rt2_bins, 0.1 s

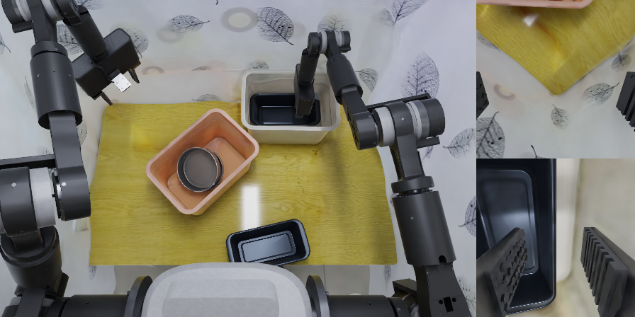R 621 -220 141, -19 0 -98, -98 0 19, 36. L 525 268 443, 0 0 -100, -71 70 1, 80. Camera 73 -32 1182, 34 1 -94, 0 -100 -2

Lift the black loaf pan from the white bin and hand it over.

0 126 128 120 128 128 128 83 128 128 128 128 128 128 0
